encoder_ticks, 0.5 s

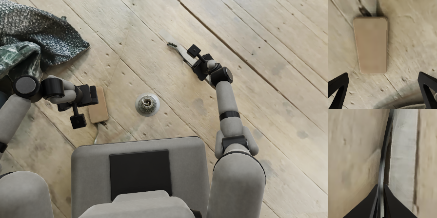R joints -7 21 -4 -71 -22 23 -51, 513 -260 17, 35 35 -87, 71 -71 0, 8. L joints -8 55 -23 -115 -54 -54 -77, 353 202 138, -1 -1 -100, -15 99 0, 89. Camera 147 -33 971, 19 -8 -98, -8 -99 6
1968,2289,2005,1237,1799,2305,1470,8,1957,2675,1792,740,1438,1433,1169,89

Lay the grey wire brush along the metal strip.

2072,2418,2023,965,1874,2434,1435,0,1957,2675,1792,740,1438,1433,1169,90
